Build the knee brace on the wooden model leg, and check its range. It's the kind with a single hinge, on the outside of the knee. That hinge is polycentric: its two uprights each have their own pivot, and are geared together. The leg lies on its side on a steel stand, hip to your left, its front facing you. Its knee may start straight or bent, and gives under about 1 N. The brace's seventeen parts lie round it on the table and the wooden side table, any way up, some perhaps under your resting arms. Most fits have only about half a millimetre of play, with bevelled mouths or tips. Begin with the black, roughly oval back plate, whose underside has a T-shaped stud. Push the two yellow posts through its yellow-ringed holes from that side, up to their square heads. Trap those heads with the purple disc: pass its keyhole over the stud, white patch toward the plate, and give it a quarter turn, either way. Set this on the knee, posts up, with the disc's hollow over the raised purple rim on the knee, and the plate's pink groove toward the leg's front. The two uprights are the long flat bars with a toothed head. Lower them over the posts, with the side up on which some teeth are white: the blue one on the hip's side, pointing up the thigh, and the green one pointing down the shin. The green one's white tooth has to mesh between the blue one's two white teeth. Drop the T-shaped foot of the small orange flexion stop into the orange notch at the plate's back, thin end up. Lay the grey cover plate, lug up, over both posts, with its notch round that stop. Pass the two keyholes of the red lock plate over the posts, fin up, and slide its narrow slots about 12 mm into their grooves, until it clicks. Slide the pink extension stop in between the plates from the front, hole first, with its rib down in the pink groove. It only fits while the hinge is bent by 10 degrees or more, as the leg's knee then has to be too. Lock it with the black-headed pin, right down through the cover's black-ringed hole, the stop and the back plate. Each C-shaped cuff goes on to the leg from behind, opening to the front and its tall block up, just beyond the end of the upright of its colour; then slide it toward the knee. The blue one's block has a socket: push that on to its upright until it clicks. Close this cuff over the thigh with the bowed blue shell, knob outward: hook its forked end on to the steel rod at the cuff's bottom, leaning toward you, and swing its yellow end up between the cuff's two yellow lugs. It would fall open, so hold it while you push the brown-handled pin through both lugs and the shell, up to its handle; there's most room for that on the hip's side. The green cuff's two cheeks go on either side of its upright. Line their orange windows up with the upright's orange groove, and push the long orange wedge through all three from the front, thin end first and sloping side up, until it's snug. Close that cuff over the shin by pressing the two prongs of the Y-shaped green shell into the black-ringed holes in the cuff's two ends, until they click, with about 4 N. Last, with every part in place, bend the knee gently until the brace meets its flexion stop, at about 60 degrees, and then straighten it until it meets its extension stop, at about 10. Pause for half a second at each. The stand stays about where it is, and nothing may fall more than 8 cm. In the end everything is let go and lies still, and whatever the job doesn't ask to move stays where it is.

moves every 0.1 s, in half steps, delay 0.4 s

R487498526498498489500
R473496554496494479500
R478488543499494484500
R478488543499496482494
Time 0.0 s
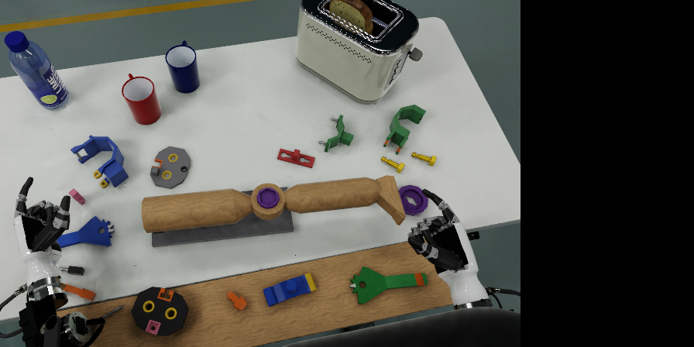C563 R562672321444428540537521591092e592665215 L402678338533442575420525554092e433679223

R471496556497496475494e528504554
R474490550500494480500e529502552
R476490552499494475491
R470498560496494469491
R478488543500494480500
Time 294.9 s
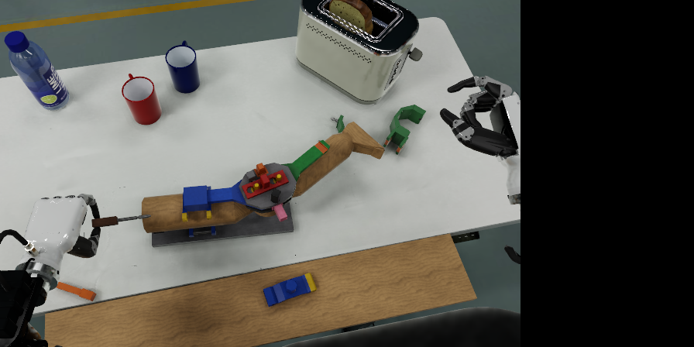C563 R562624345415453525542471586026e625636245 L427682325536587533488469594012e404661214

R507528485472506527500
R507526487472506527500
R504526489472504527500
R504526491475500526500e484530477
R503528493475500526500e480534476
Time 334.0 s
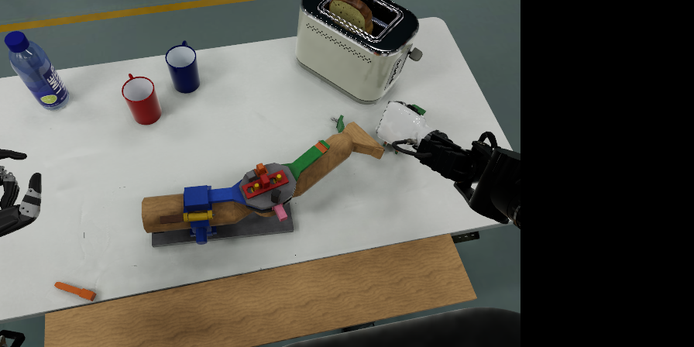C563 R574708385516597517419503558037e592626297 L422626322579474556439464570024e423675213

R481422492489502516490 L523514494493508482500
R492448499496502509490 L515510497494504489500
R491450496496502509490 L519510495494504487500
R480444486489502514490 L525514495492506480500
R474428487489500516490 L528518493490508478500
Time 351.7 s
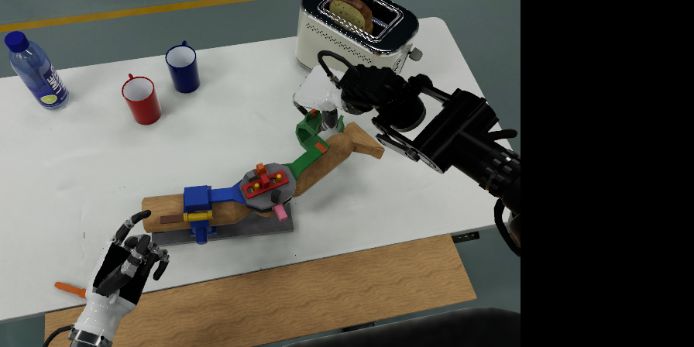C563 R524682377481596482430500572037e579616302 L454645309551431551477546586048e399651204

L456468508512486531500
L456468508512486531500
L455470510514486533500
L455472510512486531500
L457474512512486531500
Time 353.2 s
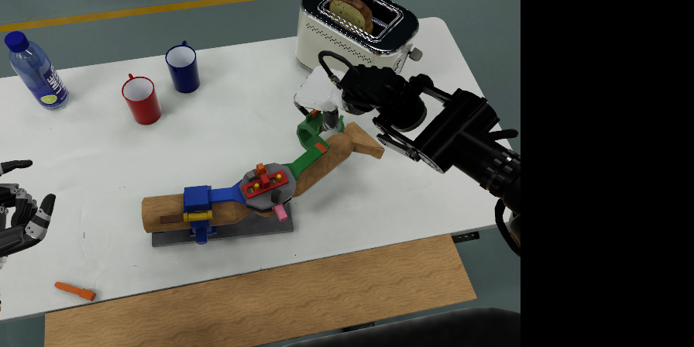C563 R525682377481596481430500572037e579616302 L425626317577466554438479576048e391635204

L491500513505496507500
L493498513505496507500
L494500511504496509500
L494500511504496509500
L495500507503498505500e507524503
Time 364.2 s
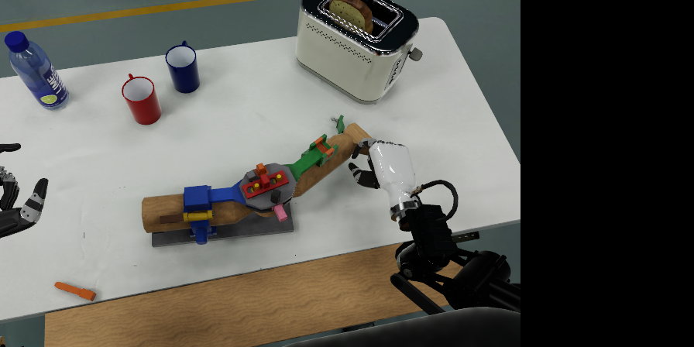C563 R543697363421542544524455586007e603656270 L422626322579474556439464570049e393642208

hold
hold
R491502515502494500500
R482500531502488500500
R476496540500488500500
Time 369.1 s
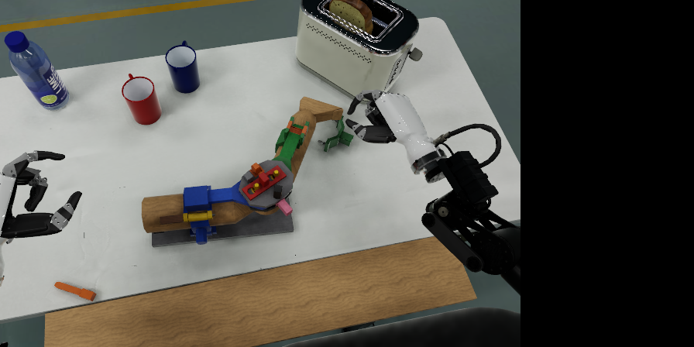C563 R538670371404518522512455588007e605653272 L430639324589505546461453580049e391639211

R523474478500500510500 L501524496496506511492
R528452473501502518500 L501536494494508519492
R531448467502502521500 L499540496494508521500
R519474477500500512500 L500524498496504511500
R520474479500500512500 L497526495495504513500
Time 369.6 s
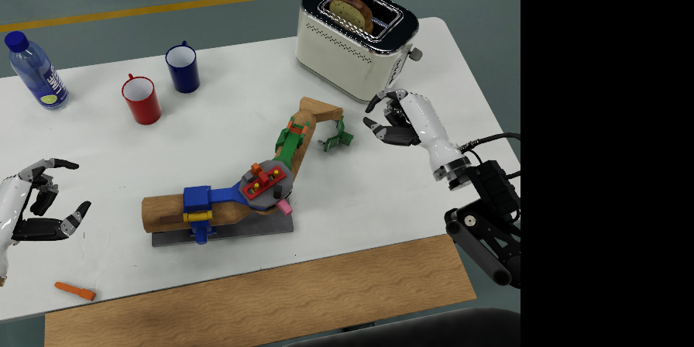C563 R544658364403501523520457588007e611651264 L432647324590521539474452584044e391638212

R528454473503500519500 L496538491492508519500
R531450467502500521500 L494544491492508521500
R519474477500500512500 L495526495496504511500
R517474477500500512500e505502472 L493528493494506511492
R526454472501502518500e507502465 L490542490492508519492
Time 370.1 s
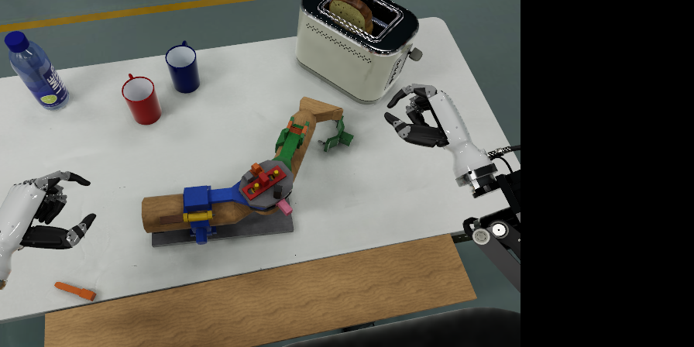C563 R550647359404485523527459587007e615650258 L432656322588535533486453587041e390636213

R525452466500500520500 L486546489492508521500
R516476479498500512500 L491526492496504511500
R516474479498500512500 L488530490493504513500
R526454472500500520500 L483546483490508519500
R524456468501500518500 L479548484490508519500
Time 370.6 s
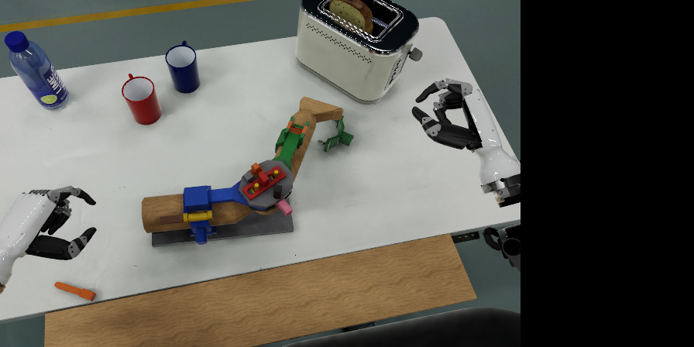C563 R556634352408468523535463586007e618649250 L430666320583550525498458591034e390635214

R512482482499500508500 L473550481490508520500
R501502494 L470556478488508522500
L473548481490506520500
L470544478490506519500
L464548475488506520500
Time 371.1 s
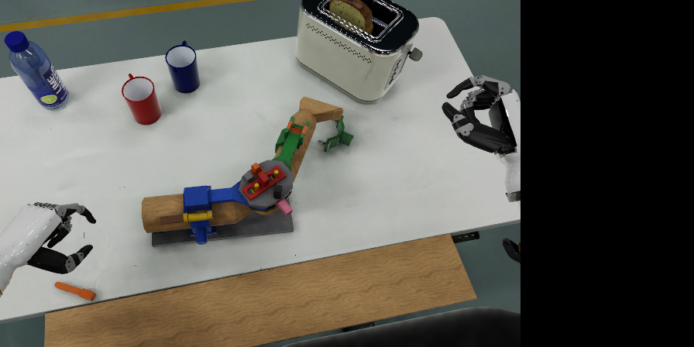C563 R561624345414454523540468586007e620648244 L426679315575565514511466593034e389634215

L464546477488506520500
L464544475488506518500
L462542474489504516500
L466538475489504514500
L475526483492504511500
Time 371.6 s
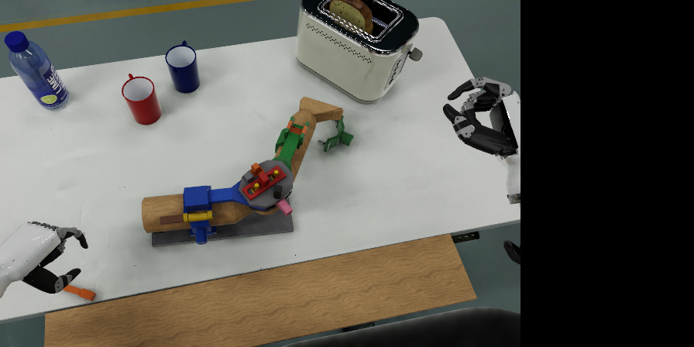C563 R561624345414455523540468586007e620648243 L418692309562578503522479595034e389633216

L486524489495502507500
L491524492497502506500
L495524493
L496518497499500504500
L499516496
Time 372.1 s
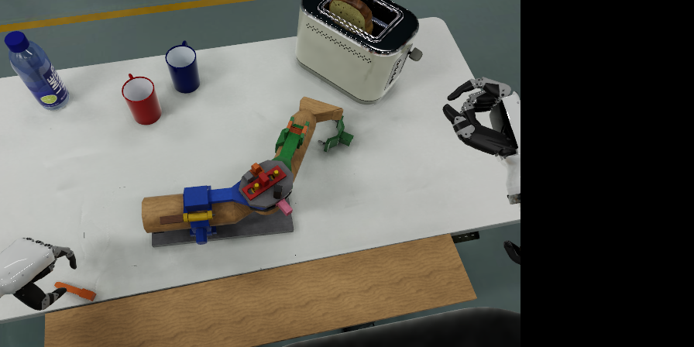C563 R561624345414455523540468586007e620648243 L411701304553585494527490596034e389633217

L499512496
L499514496498502502500
L499514496
L498510498
L498508498
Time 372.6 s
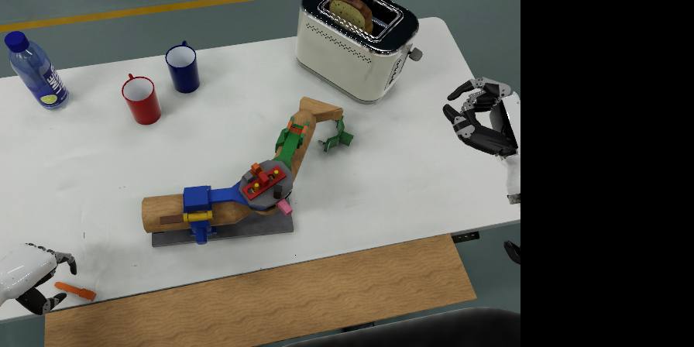C563 R561624345414455523540468586007e620648243 L410706303550586493528491596034e389634217

L500504498
hold
hold
hold
L502508498
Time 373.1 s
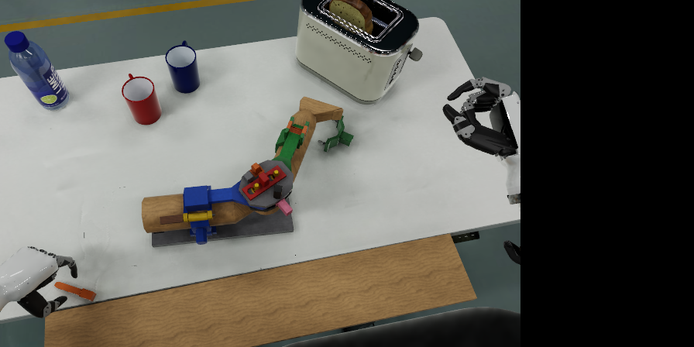C563 R561624345414455523540468586007e620648243 L409708302550586492529492595034e390636218

L502514498
L504516499
L504514499
L502514498
L500510500
L502510500
L504512501
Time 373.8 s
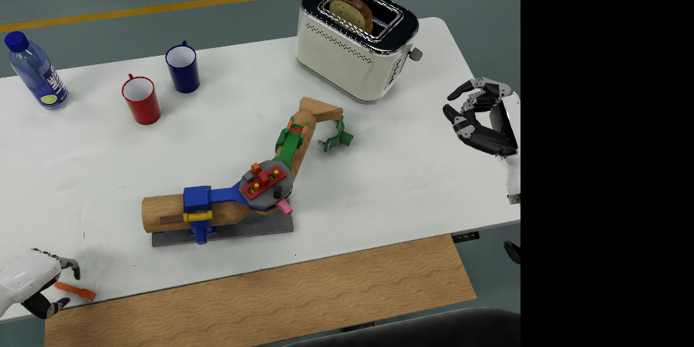C563 R561624345414455523540468586007e620648243 L410711302550586492529492595034e390637218

L504514499498500502500e500500510
L502514500e500498510
L500506502
L499504504
L502504502
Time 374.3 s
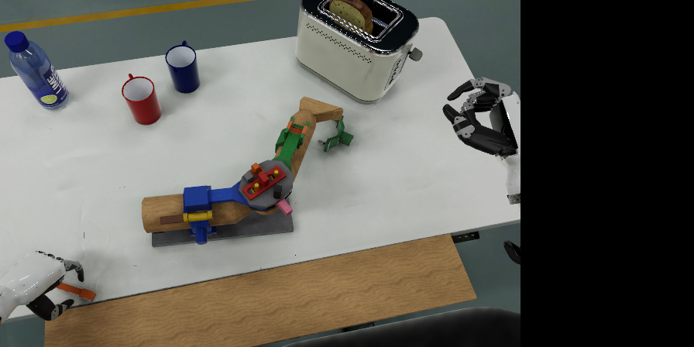C563 R561624345414455523540468586007e620648243 L411715301549586491529494596033e391639219

L502504502
L500506502
L500504502502500500468
L500500500500500500468
L500500500500500500492
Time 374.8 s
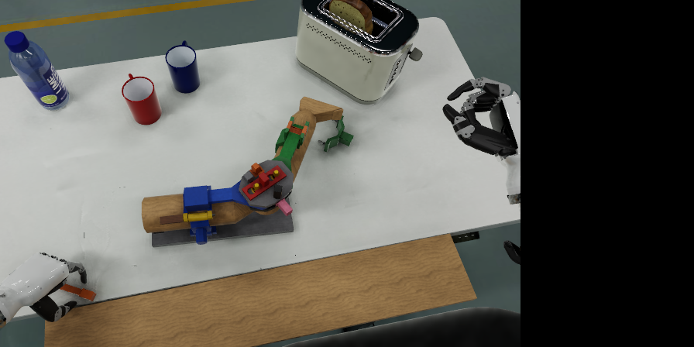C563 R561624345414455523540468586007e620648243 L411716301549587491529494596033e391639220

L500500500500500500492
L500500502500500500492
hold
L500500500
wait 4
R475512491505496493500 L503470505502500498492
R450524484511494486500 L509440508505498497492
R463514489510496490500 L502448509
R464510487508496489507 L523466508505498493492
R452520483511494486507 L546464515510498488492
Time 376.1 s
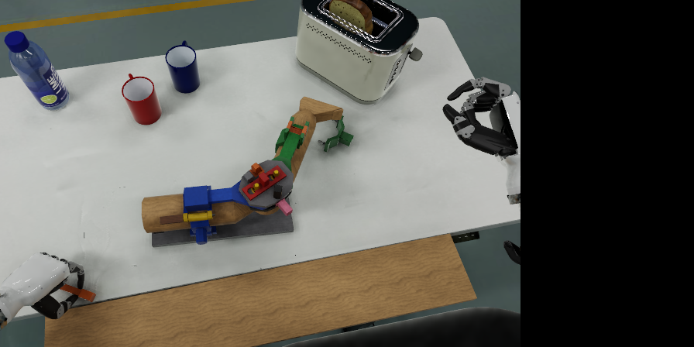C563 R559626344412457522537466586007e619648243 L412715302550586491529493595010e391639219

R446520482511492484500 L556460517513498486492
R448520484511494484510 L555462519513496486492
R448520484513494486510 L555462519513496486492
R446520484513494486506 L558462517513496486492
R469508492508496491500 L535478511508498491492
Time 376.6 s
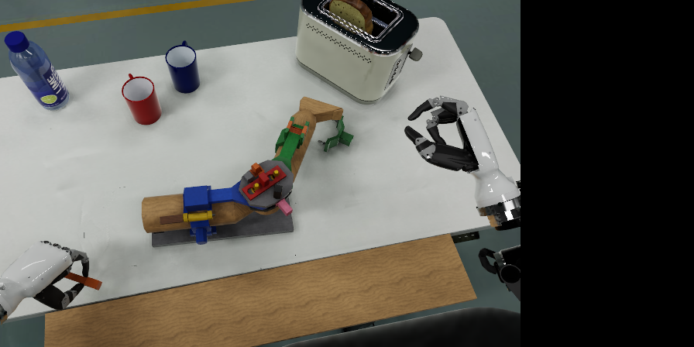C563 R546633340406469513527454585008e618650246 L420703306557582499526483595010e389635217

R471508492505496493510 L535478511508498491492
R454520485509496485510 L548466517510496488492
R446522484511494484506 L562460518513498484492
R446518484513492486507e475524512 L559460519513498484492
R448520486511494486506e473526511 L559460519513496484492
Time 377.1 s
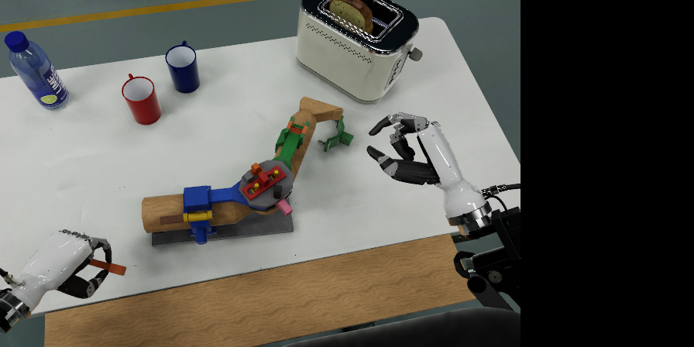C563 R535638336402481506516445582018e615653249 L432695310564577508521472594010e390636216

R444524483509494485500 L557460519513496486492
R444520483511494486500 L560462517513498486492
R446520484511494486500 L559460519513498484492
R444520483511494484500 L559458519513496484492
R447516488509494487500 L559458519513496486492
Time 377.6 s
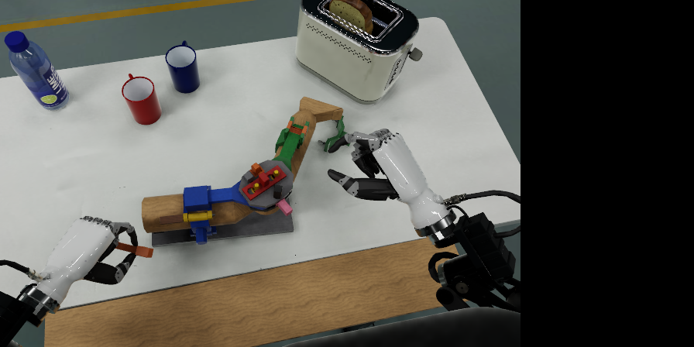C563 R522645332400495499503436577024e611657252 L445686314572567518515461591010e391640217

R449510492507496493500 L559458519513498486492
R449510492505496495500 L559458519515498485492
R470504496 L535474511510498490492
R492496500 L535474511508498491492
L547466519510496488492
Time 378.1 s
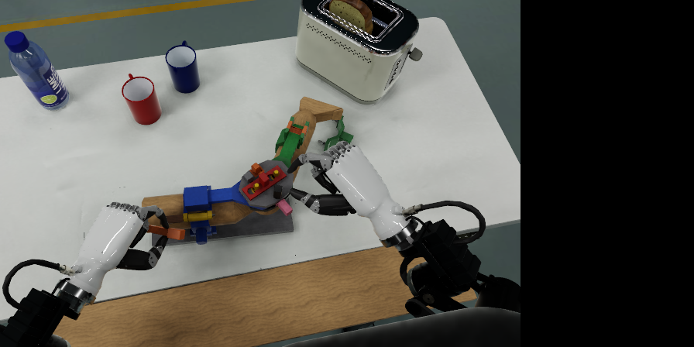C563 R507652327401511494488430570025e606660257 L462675319579554528505448586010e395649220

L561456520513498484492
L559458519513496484492
L555460519513496486492
L548466515510498488492
L536472513508498489492e539534511
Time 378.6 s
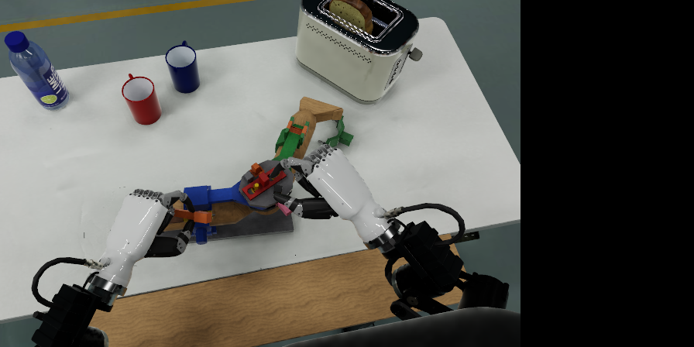C563 R503652326401512493487430570025e603662259 L474666323584543534497440580010e402658225

L529478510506498491492e538532505
L523484508503498493492
L517488507503498494492
L515488507505500497492
L513490505505500497492
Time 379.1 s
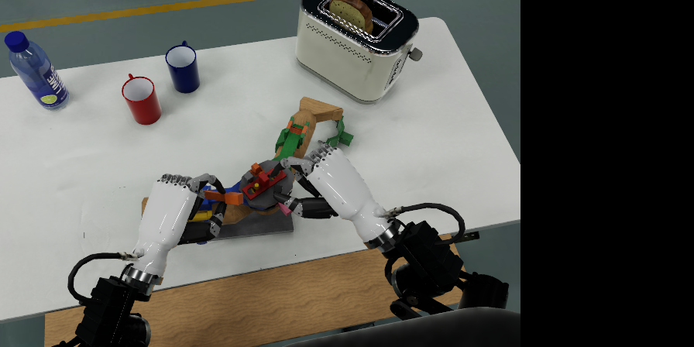C563 R503652326401512493487429570025e603662259 L485659327586532539490434574010e410666230

L511490504e520514500
L509492504503498496492e521514498
L507494503
L507494503
L506494503500500498492
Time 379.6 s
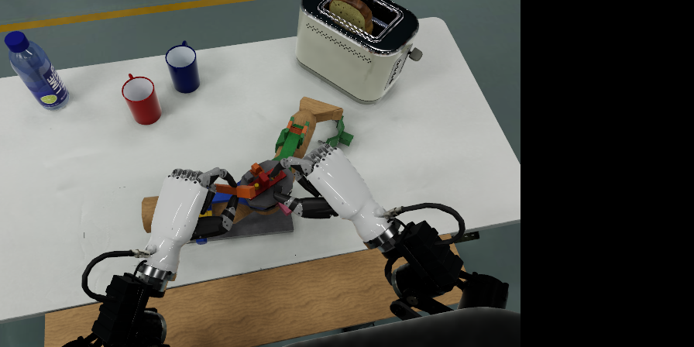C563 R503652326401512493487429570025e603662259 L489655328587527541488432572010e415670232

L504496503
Le509506496
Le509506496
hold
hold
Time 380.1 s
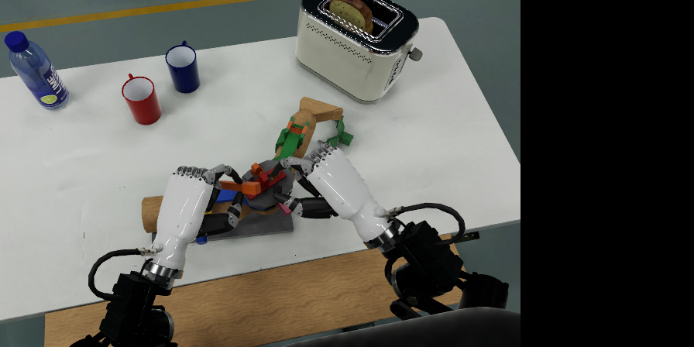C563 R503652326401511493487429570025e603662259 L491654329587525542486432571010e418671232

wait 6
R486502499
R476504499
R476504499
R486504499
R488504500
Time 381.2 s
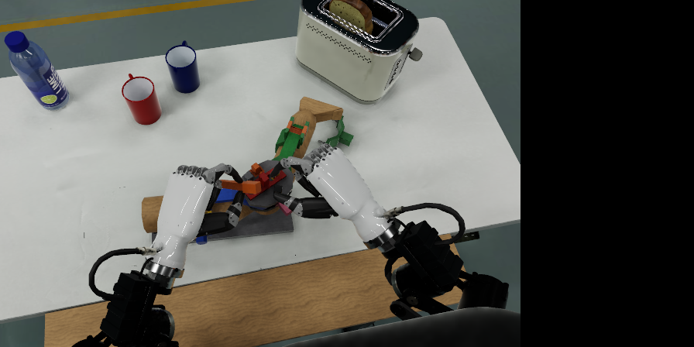C563 R502652326401512493487429569025e602662259 L491654329587525542485432571010e419672232

R488506500498500498500
R488504500
R488504500
R486504499
R486506499
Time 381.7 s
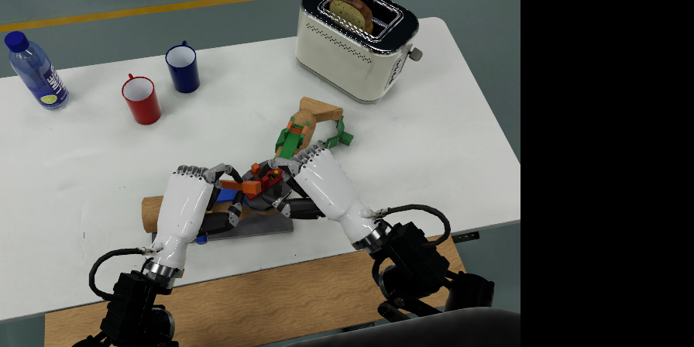C563 R498652326401512493487429570025e599664260 L491654329587525542485432571010e419672232

R492504500498500498473
R498504502498500498473
R500502500500500500489
R500502500500500500489
R500502500500500500489
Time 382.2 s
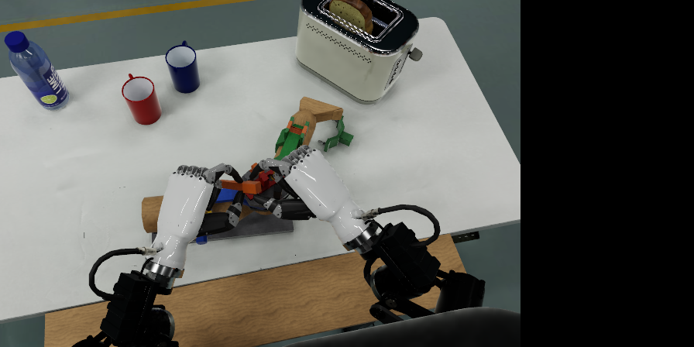C563 R495653326401512493486430570015e597665261 L491654329587525542485432571010e419672232

hold
hold
hold
hold
L500500500500500500521
L500500500500500500521
L500500500500500500512
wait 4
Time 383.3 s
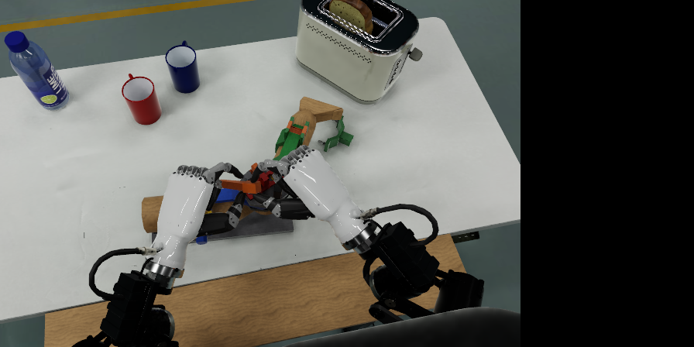C563 R495653326401512493486430570015e597665261 L491654329587525542485432571021e418671231

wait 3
R518510512495502507490 L474492489
R536520525487506516490 L447484478500500498500
R536524525488506512490 L451488480
R534526523488504510490 L449484488500496492500
R541526530487506516490 L438476494497494483500
R545530533485508515490 L432476495497494483500
R545530531485506515490 L434476496497494483500e491494464
R545528531484506517490e488512479 L434476496497494483500e495496464
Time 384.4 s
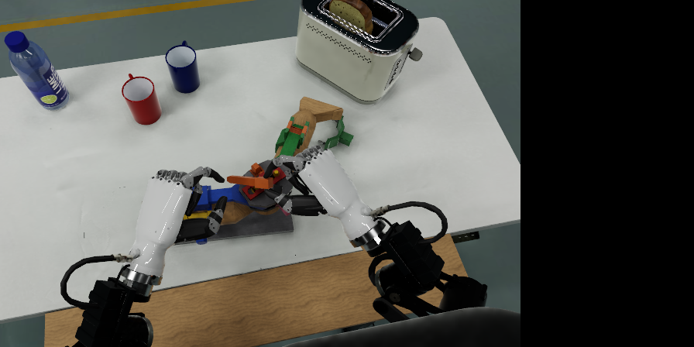C563 R501657331400501495495435576015e597666258 L481651325588521542482432571022e413669226

R543530531485508515490e484514479 L434476496497494481500
R538532526484506517490 L434474496497494483500
R543530531484506517490 L434474496497494483500
R543528531484506517490 L436474496497496483500
R541528530484506517490 L436476496497496483500
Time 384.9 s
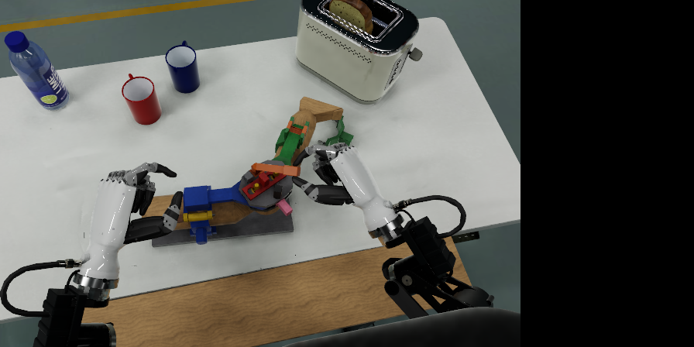C563 R513663339401486502509446584015e597667255 L463644324588507546467439572022e409666218

R541528530484506517490 L434474496497494483500
R541526530484506517490 L436476496497494483500
R541524530486504518490 L436474496497494481500
R541524530486504518490 L434476496497494481500
R541526532487506516490 L436476496497494483500
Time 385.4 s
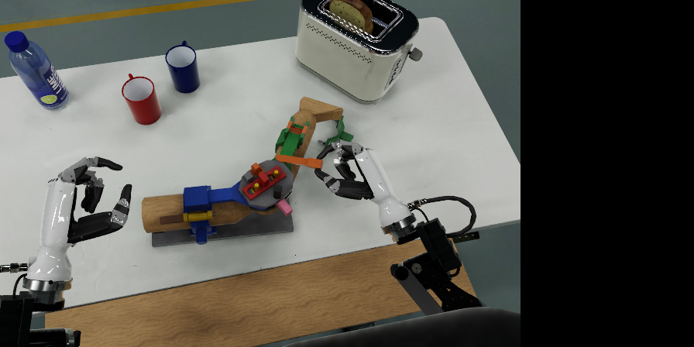C563 R524671347405470510522461590015e594669253 L446636324586493550454448572022e405662212

R537522529487506516490 L442478497497496485500
R534518527487506514490 L450480497498496487500
R526514521491504513490 L458484496498496489500
R521512516494502511490 L468488498498498491500
R518510514495502507490 L474492499499498494500
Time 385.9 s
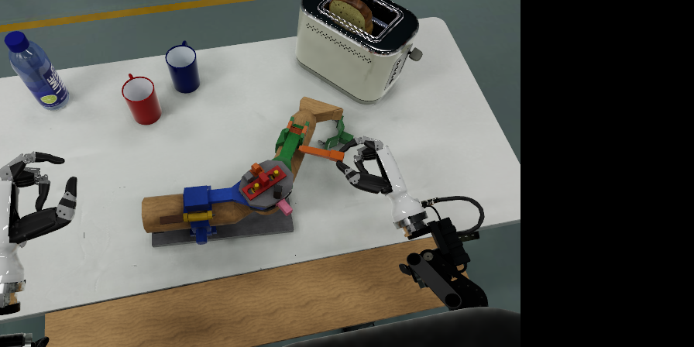C563 R534677354411458519530476592015e592670255 L431630323582480554443458571022e404659208

R510502510 L484496499
R502502511497502504490 L494498499
R497502514497502506490
R495504513497502506490
R497502514497502506490
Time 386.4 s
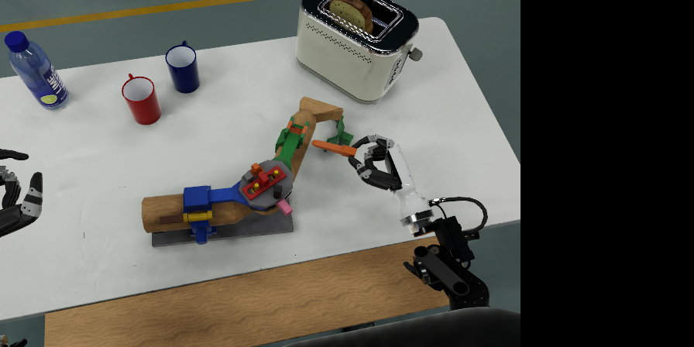C563 R540681358416452524535486593015e590670257 L422626322579474556438464570022e403658206

R497500514
R495500513497500504490
R496500511
R499500508
R501498504
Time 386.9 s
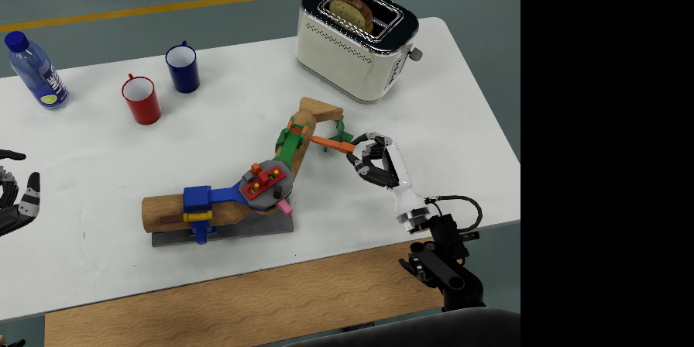C563 R540682361418450527537490593015e588670259 L422626322579474556438464570022e403658206

hold
hold
hold
hold
hold
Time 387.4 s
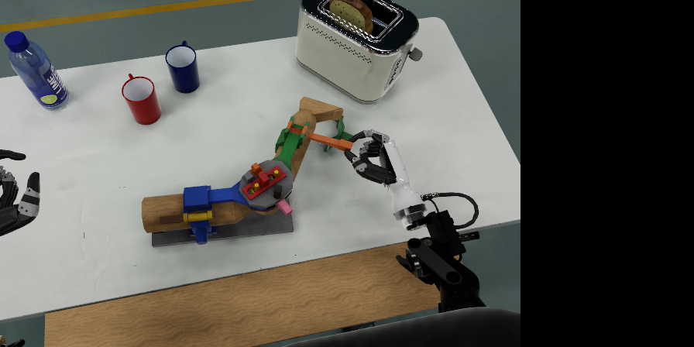C563 R539682363418449527537491593014e587670260 L421626322579474556438464570022e403658206

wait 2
R496500501498502502490
R491500504496502501490
R491502502
R491502502
R489502504
R487502506
R487500506
R487500504
R487502504
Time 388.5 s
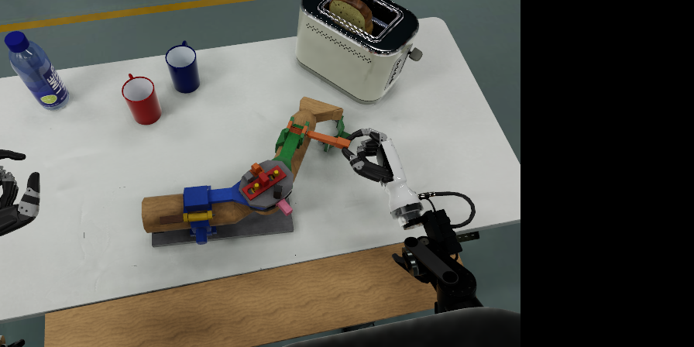C563 R538682363419449529538493592014e586670261 L421626322579474556438464570022e403658206

R487504506
R487502506e502494513
R491500502e506494509
R497498504
R493502505
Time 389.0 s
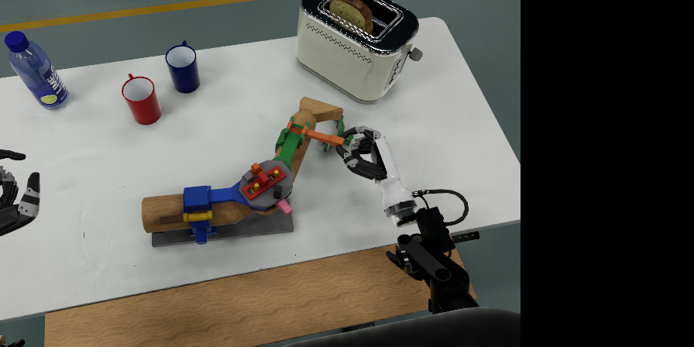C563 R534682365419449529538493592014e584670262 L421626322579474556438464570022e403658206

R491502504
R489502504
R489502504
R489500502
R489500502
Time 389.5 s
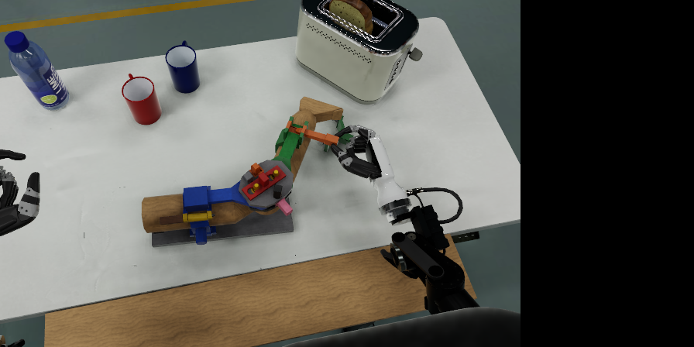C563 R532683366419449529537493592014e583670264 L421626322579474556438464570022e403658206

R487502504
R489502504
R489500504
R487500504
R489500504e502494511
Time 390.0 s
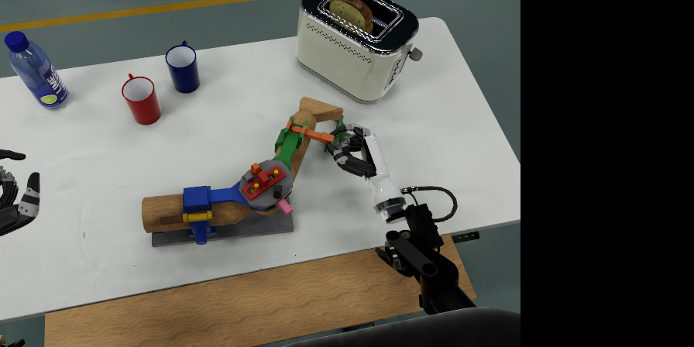C563 R530683366419449529538493592014e582670265 L421626322579474556438464570022e403658206

R489502504e502494513
R491500504
R491500504
R491500504
R491500504
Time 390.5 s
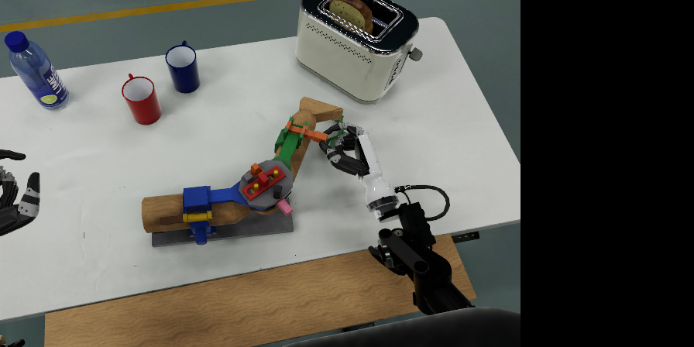C563 R527683367419449529537493593014e580669267 L421626322579474556438464570022e403658206

R489500504
R489500502
R489500502
R489500504
R491500502
